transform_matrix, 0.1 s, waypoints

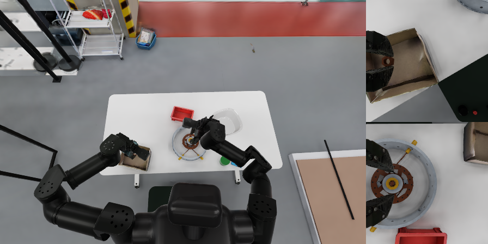R 452 -36 120, 4 34 -94, 99 -14 -1, 45. L 359 307 97, 0 0 -100, -87 50 0, 20. Camera 69 41 1227, 41 -2 -91, -2 -100 2
right matrix: 0.136 0.990 0.040 0.452 0.929 -0.142 0.341 -0.036 0.344 -0.009 -0.939 0.120; gripper: 0.045
left matrix: -0.501 -0.866 0.002 0.359 -0.866 0.501 -0.004 0.307 0.003 -0.004 -1.000 0.097; gripper: 0.020

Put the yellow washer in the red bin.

right matrix: 0.138 0.990 0.044 0.452 0.929 -0.144 0.342 -0.036 0.345 -0.006 -0.939 0.120; gripper: 0.044
left matrix: -0.498 -0.867 -0.001 0.357 -0.867 0.498 -0.005 0.312 0.005 -0.002 -1.000 0.094; gripper: 0.000
